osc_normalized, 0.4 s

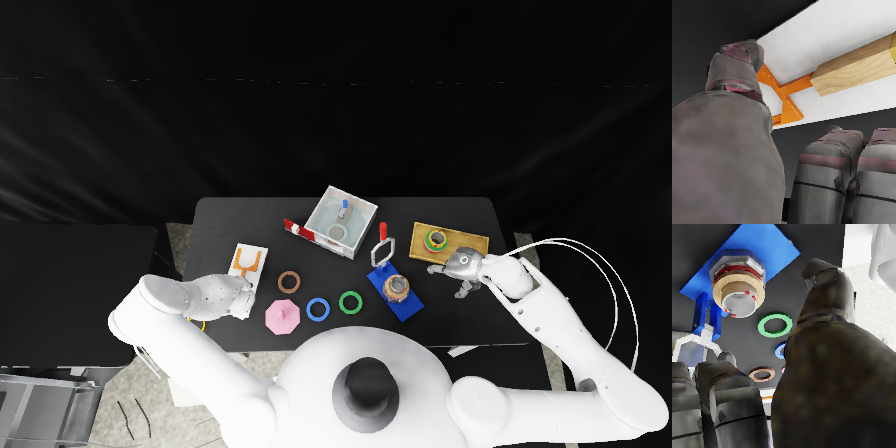R 345 -272 238, 1 0 -100, -74 -67 0, 84, tips -53 -54 197, -49 -152 196, -18 -80 94, 2 -80 88, 23 -81 82. L 373 382 82, 14 -28 -95, 16 95 -26, 77, tips -50 59 197, -51 150 197, -17 77 97, 3 78 91, 24 78 85. Camera 8 50 1295, 45 1 -90, 0 -100 -1

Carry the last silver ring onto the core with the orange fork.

[0.000, 0.000, 0.000, 0.000, 0.000, 0.000, -0.83, 0.000, 0.000, 0.000, 0.000, 0.000, 0.000, 0.000, 0.000, 0.000, 0.000, 0.000, 0.000, 0.000, 0.000, 0.000, 0.018, 0.058, -0.078, 0.005, 0.011, -0.002, -0.35, 0.016, 0.036, 0.000, 0.019, -0.048, 0.006, 0.000, 0.000, 0.000, 0.000, 0.000, 0.000, 0.000, 0.000, 0.000]
